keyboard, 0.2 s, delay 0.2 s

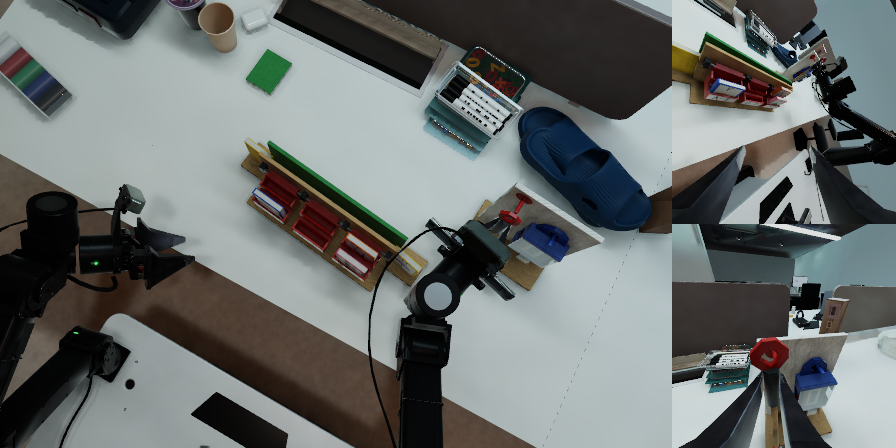R 260 870 174, 71 7 70, 71 -2 -71, 16. L -241 865 135, 90 41 12, 42 -76 -51, 72. Camera 1126, 0 98 20, 100 0 0

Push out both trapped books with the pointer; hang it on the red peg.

R> d3 f5 x15
